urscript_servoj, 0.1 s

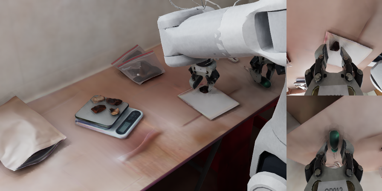R joints 24 -53 -71 -108 -95 -36 -8, 330 -266 17, -4 2 -100, 42 91 1, 43. L joints 26 -90 3 -59 24 -15 -60, 426 -74 20, 6 -21 -98, -97 -24 0, 40. Camera -253 815 732, 61 -56 -56, -67 -74 0
servoj([0.4237, -0.9217, -1.2395, -1.8785, -1.6550, -0.6263, -0.1341]) # right
rq_move(168) # right
servoj([0.4513, -1.5778, 0.0495, -1.0384, 0.4259, -0.2598, -1.0483]) # left
rq_move(175) # left

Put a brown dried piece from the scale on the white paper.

servoj([0.4207, -0.9296, -1.2358, -1.8766, -1.6452, -0.6345, -0.1325]) # right
rq_move(161) # right
rq_move(172) # left
